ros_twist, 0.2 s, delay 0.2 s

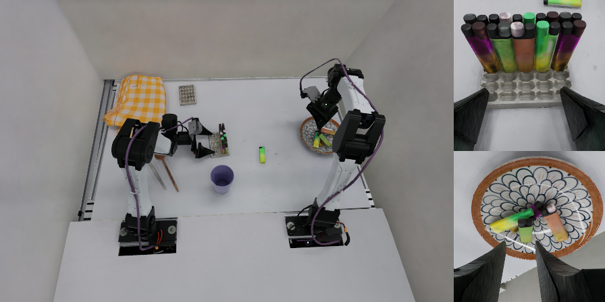R 393 -388 101, 4 14 -99, 68 -73 -7, 33. L 361 74 27, 10 -98 -17, -99 -10 0, 90. Camera -153 38 917, 47 -3 -88, -4 -100 2

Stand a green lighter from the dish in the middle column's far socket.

right_twist: {linear: {x: 0.000, y: -0.002, z: 0.000}, angular: {x: 0.00, y: 0.00, z: 0.00}}
right_gripper: {position: 0.036}
left_twist: {linear: {x: 0.000, y: 0.000, z: -0.002}, angular: {x: 0.00, y: 0.00, z: 0.00}}
left_gripper: {position: 0.090}
